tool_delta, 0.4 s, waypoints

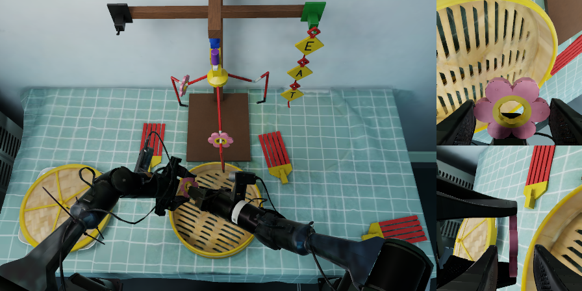R -63 790 234, -75 43 50, 59 78 21, 27. L -90 793 247, 58 79 21, 31 -45 84, 56. Camera 949, -1 91 41, 100 1 0

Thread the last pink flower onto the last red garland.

R501499500501500500473 L500500499500500499490
